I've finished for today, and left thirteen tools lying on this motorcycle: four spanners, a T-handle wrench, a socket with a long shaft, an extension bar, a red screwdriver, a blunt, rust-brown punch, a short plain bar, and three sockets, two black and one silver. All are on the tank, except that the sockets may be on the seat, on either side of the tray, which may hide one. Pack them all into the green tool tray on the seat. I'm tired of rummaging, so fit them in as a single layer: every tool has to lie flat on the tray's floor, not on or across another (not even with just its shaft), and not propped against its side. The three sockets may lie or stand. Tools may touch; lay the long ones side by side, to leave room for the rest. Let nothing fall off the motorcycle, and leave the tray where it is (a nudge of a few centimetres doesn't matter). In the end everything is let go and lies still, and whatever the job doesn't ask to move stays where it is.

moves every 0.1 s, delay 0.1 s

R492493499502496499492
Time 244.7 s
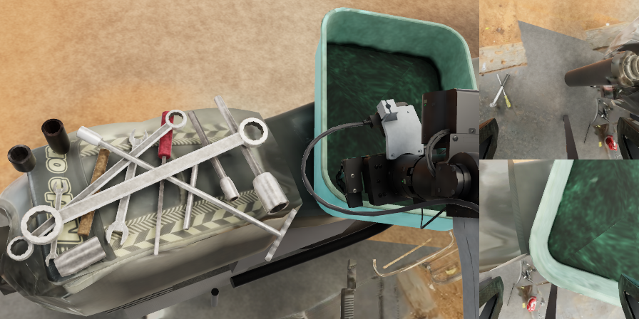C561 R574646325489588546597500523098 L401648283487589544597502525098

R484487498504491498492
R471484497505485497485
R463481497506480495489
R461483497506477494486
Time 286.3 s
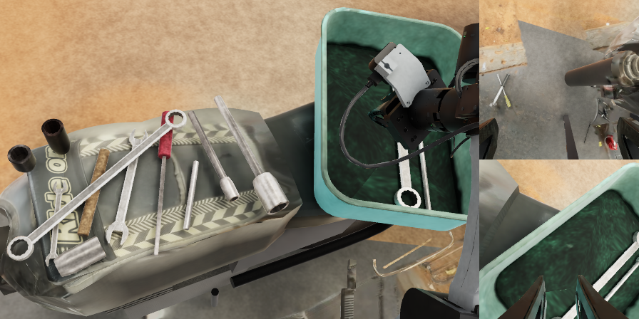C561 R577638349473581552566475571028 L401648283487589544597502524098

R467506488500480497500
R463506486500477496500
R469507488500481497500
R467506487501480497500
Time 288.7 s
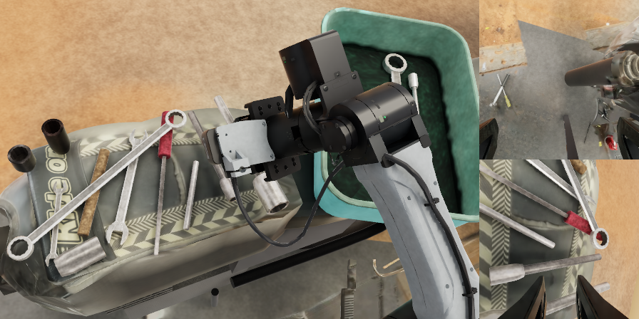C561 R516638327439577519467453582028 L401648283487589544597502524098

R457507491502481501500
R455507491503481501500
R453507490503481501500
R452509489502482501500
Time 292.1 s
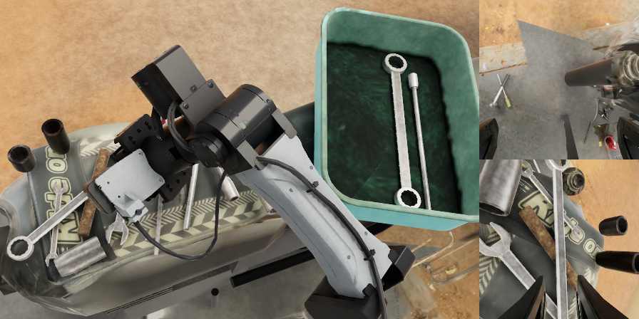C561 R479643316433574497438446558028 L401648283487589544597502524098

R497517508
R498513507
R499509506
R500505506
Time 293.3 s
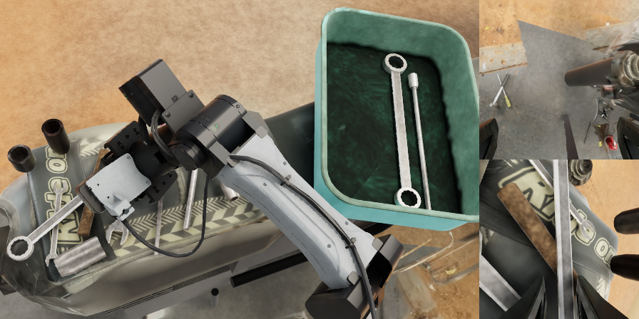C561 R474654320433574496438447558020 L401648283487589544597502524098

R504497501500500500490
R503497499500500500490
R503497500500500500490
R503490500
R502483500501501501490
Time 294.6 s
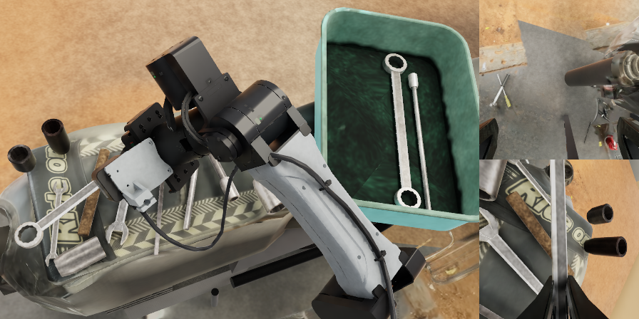C561 R482639320430572503442442557012 L401648283487589544597502524098

R510480499503501504490
R509481501503501504490
R509479500504501504490
R508477498504500505490
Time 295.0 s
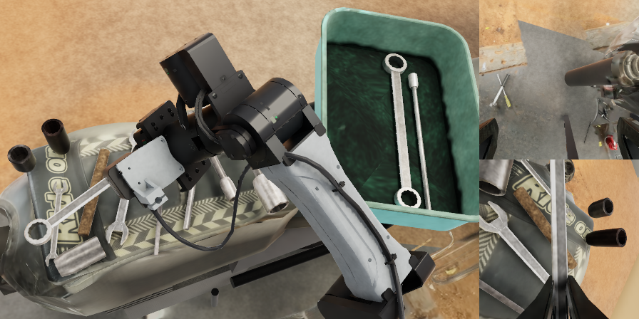C561 R486638320432573503443443559012 L401648283487589544597502524098

R507476498505500505490
R505477499505500505490
R503479499504500506490
R501481499504500506490
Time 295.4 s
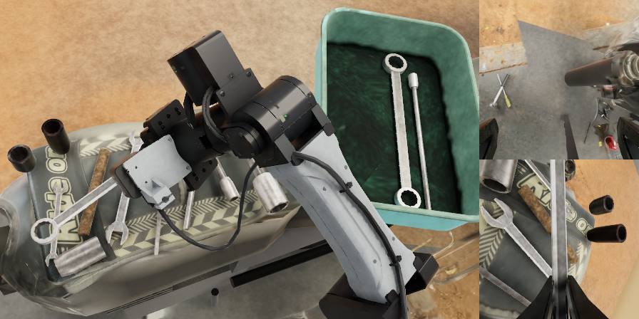C561 R487637320432573504443444560012 L401648283487589544597502524098

R501483499504500505490
R500484499503499505490
R499486500503499504490
R498487501503499504490
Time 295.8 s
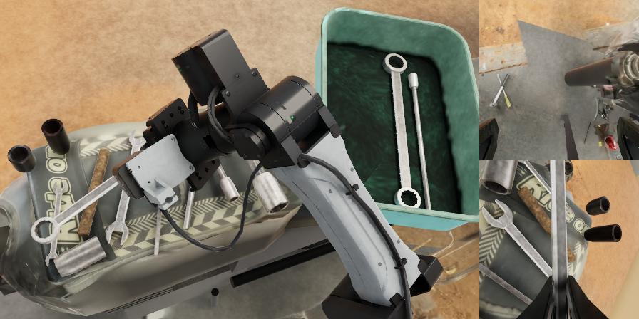C561 R488635319431572505444442559012 L401648283487589544597502524098

R498491500502500503490
R499496500
hold
hold
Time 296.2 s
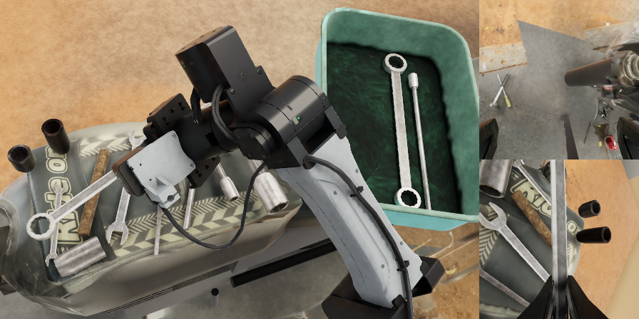C561 R488633320429570506445439558012 L401648283487589544597502524098

hold
R513500504500504500490
R526501508499508500490
R538504512498513499490
R541507513497516498490
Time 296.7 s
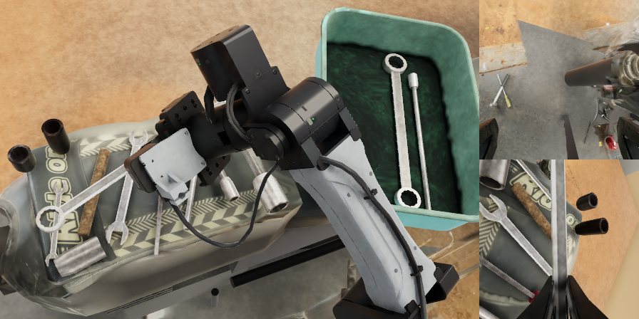C561 R493631321428569510449438559012 L401648283487589544597502524098

R536511512495516497490
R536514515494519496490
R538516517494522496490
R530516515494519496490
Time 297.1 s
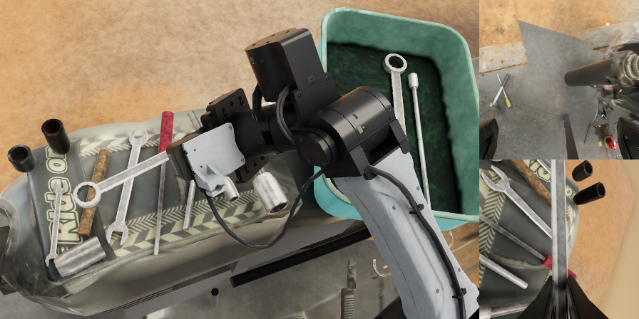C561 R505631325430569520459438567012 L401648283487589544597502524098

R533514515494521496490
R535514516494523497490
R541516519493527497490
R543515519493529497490
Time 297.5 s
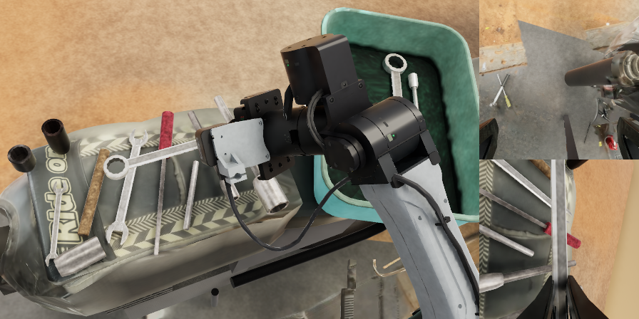C561 R516632329436570532473441576012 L401648283487589544597502524098

R542515518493529498490
R541516519493529498490
R540516518492530498490
R540516518492530498490
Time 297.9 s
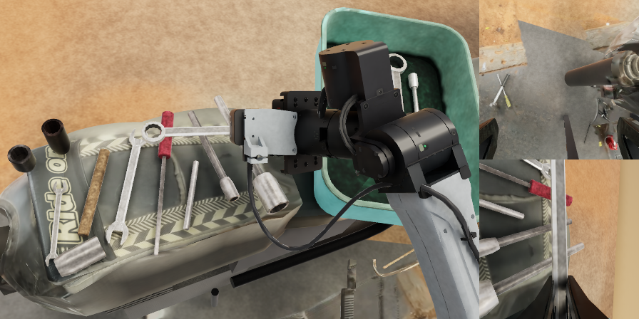C561 R529632334447571545495444583012 L401648283487589544597502524098

R540516518493530499490
R542517517493531499490
R541516517493531499490
R541515517493531500490
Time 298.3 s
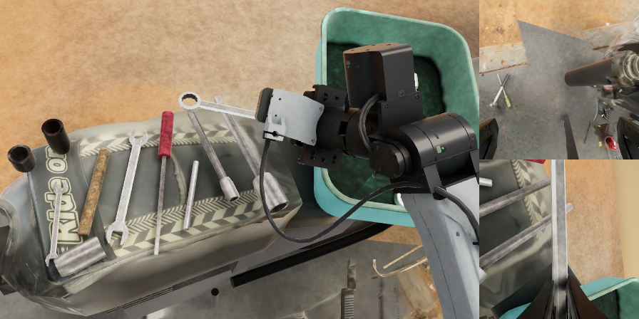C561 R540633339460573555518448583012 L401648283487589544597502524098

R541515516493531500490
R542516516493531500490
R542516515493531500490
R543517515493531500490
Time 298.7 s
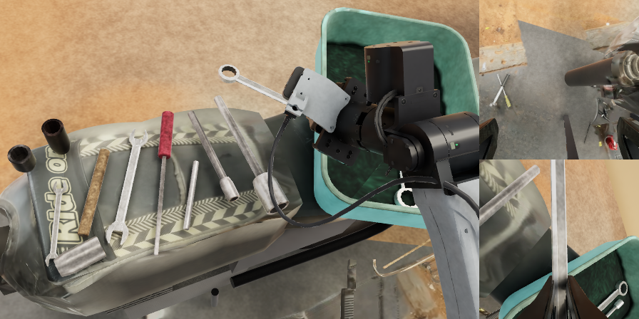C561 R552634343474574562542451576012 L401648283487589544597502524098

R543517516493531500490
R543517517493531500490
R543517519493531501490
R544515520494531501490
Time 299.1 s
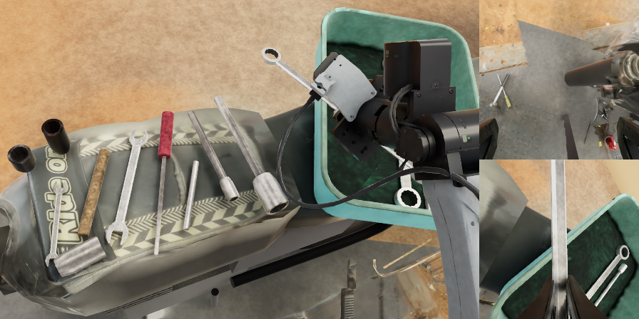C561 R563636346489576564563455564012 L401648283487589544597502524098

R546514519495531501490
R546513518495531501490
R548513518495531501490
R548513519496531501490
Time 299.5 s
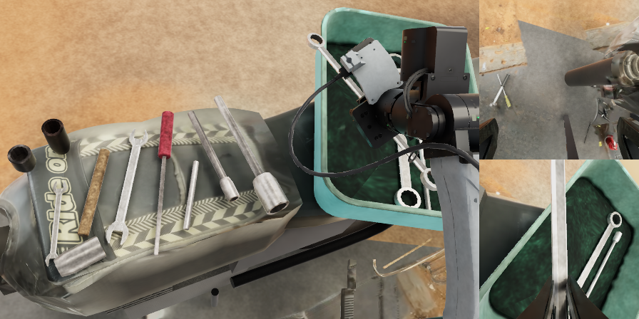C561 R576637351504578562580460545012 L401648283487589544597502524098

R550515519496530501490
R550517518496530501490
R538516514496523500490
R535524513497522500490
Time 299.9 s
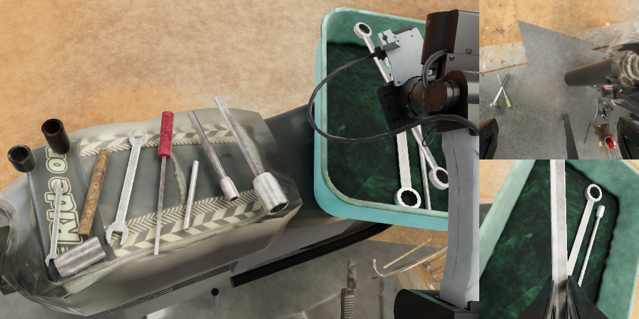C561 R589638357517580558590464523012 L401648283487589544597502524098

R534531512497522500490
R534534512496521500490
R528548508493520500490
R523557507494518500490
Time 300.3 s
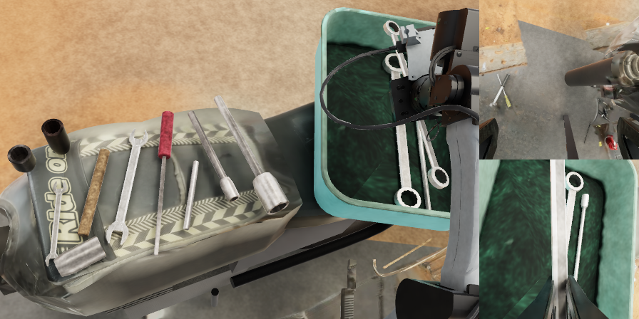C561 R597642360525579556594466506012 L401648283487589544597502524098

R519562504493518500490
R516558498494514499490
R513551496496510497490
R511547493496507497490
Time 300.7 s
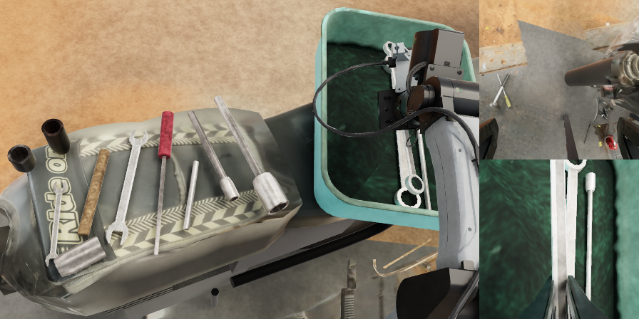C561 R601659364529581550595469496012 L401648283487589544597502524098

R509541491497506497490
R509534492498506496490
R508530492497505496490
R508525492497505496490
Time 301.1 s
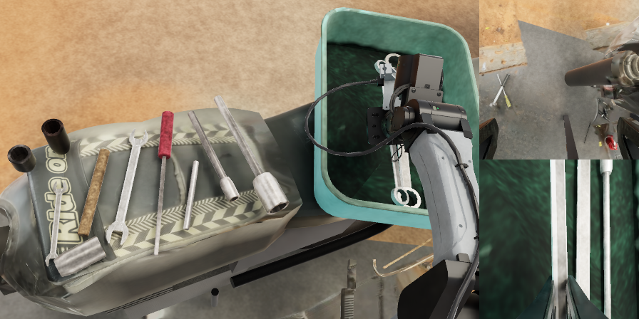C561 R601672363530582549595469494012 L401648283487589544597502524098

R508519493497505496490
R508516493497505496490
R508515494498504496490
R507516493498504496490
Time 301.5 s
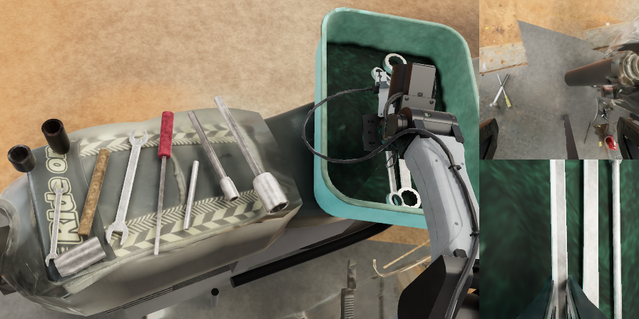C561 R601676363530582549595469494012 L401648283487589544597502524098

R507516492497504497490
R507515493497504497490
R507514494498504496490
R507514494498504496490
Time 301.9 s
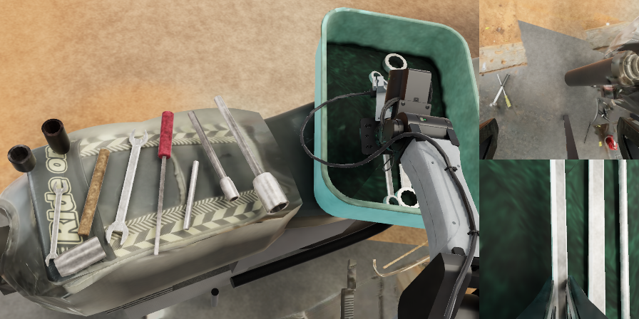C561 R601679363530582549595469494012 L401648283487589544597502524098

R507512492497504497490
R507508493497504497490
R507507494498504496490
R507506494498504496490
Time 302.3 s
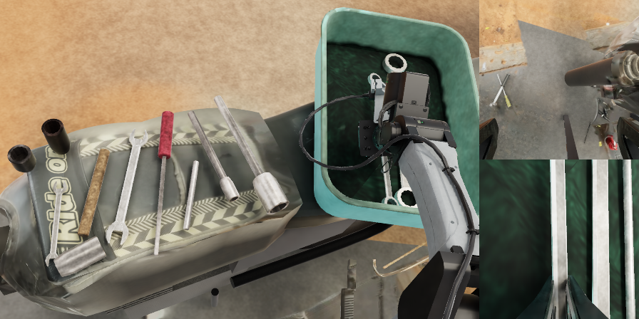C561 R601681363530582549595469494012 L401648283487589544597502524098

R507507493498504496490
R506505494498504497490
R505503497499503498490
R503500499
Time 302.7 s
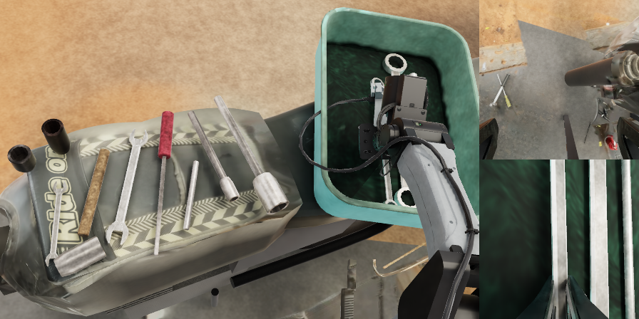C561 R603682362533582547594467492012 L401648283487589544597502524098

hold
hold
hold
hold
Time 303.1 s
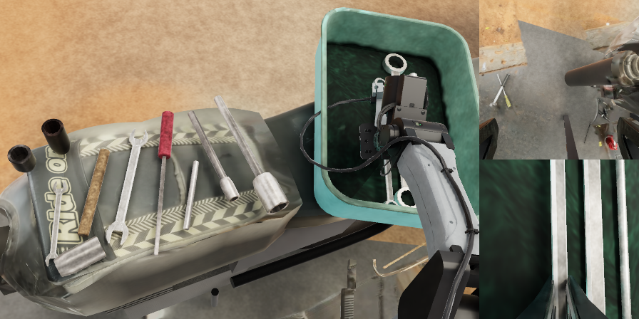C561 R603682361535582546593466491012 L401648283487589544597502524098

R499503500
R499504500
R499503500499500500514
R499502501500500500514
R499501501500499500511
hold
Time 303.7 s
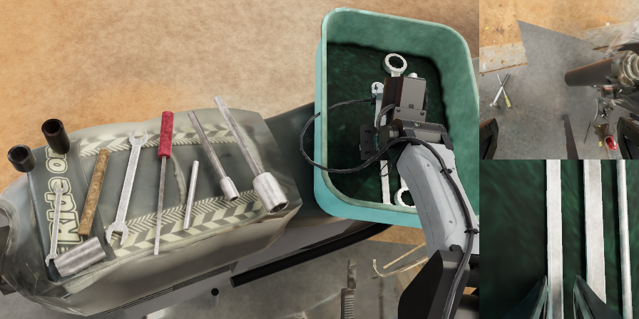C561 R604682361535581546593465490024 L401648283487589544597502524098

R498503500
R498503500
R496492499
R493480498
R490460498
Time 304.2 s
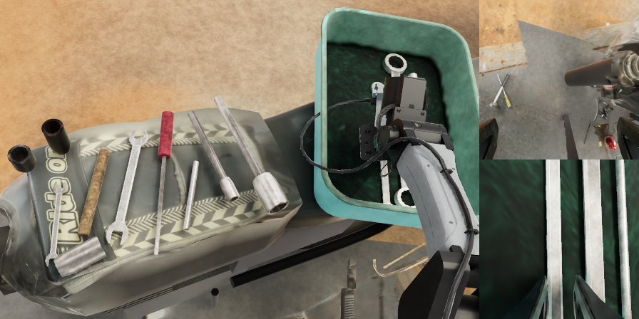C561 R603683360535582545593465491024 L401648283487589544597502524098

R488440503504500500500
R484430504506497502500
R482429503506496503500
R477433500506493505500
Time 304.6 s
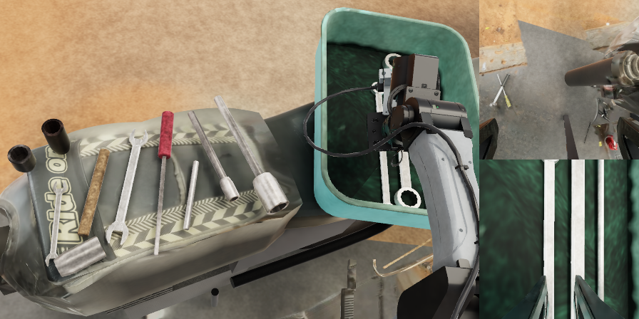C561 R601667358534584543594466493024 L401648283487589544597502524098

R468440500505491506500
R456454497503489508500
R448464496502488509500
R447482495500488509505
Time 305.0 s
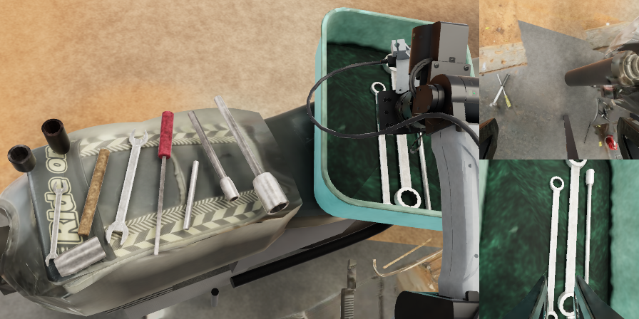C561 R592645354527582550595470499024 L401648283487589544597502524098

R450491496500489509505
R455497495499491508500
R455495492499491508500
R454493489500491509500
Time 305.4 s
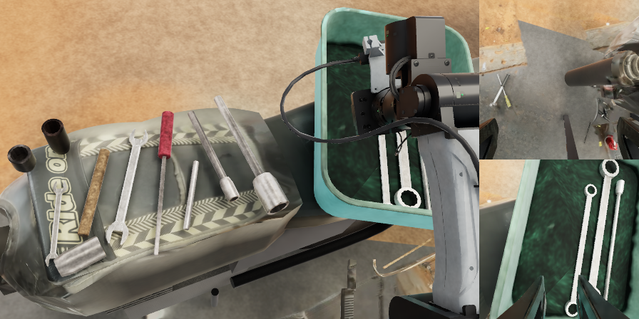C561 R577642351515584551596476511029 L401648283487589544597502524098

R455493488501492509500
R455493486501492509500
R454495484500492508500
R456498484498492508500
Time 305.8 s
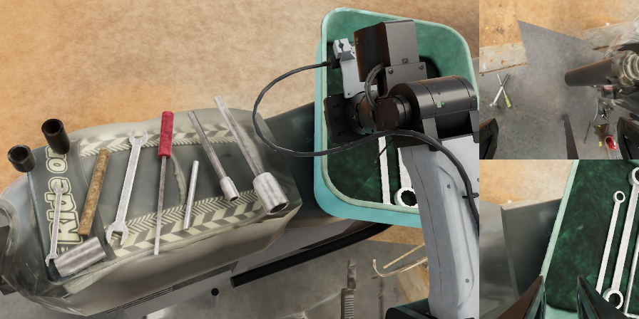C561 R564640347505584553596482520029 L401648283487589544597502524098

R456501484497492508500
R455502484497492508500
R456502484498493507500
R456502482497493507500
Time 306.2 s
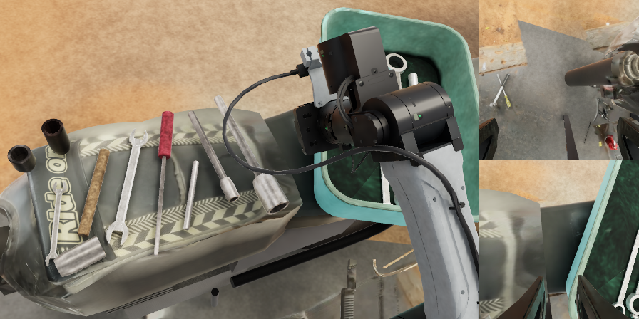C561 R550640342495585552595488529029 L401648283487589544597502524098

R456504482497494506500
R458505484497494506500
R458506484497495506500
R461507486496496505500
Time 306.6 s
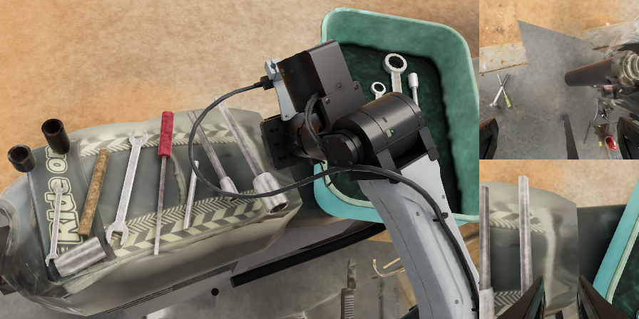C561 R537639336486585551593493537029 L401648283487589544597502524098

R464508488496496504500
R470508492497497503500
R473510495497498502500
R476511497497499501500
